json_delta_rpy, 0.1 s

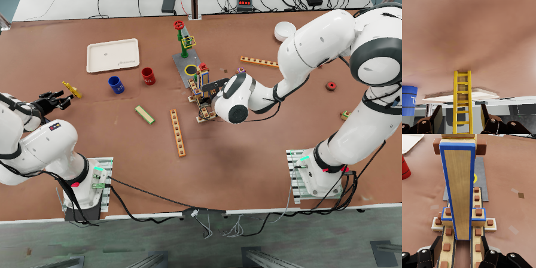R 323 -51 113, 67 22 -71, 31 -95 0, 58. L 402 661 75, 78 -39 -48, 46 89 1, 57. Camera -257 11 1030, 39 -1 -92, -5 -100 -1

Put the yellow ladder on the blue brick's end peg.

{"right": {"grip": 0.64}, "left": {"position": {"x": 3.5, "y": -2.0, "z": -2.4}}}
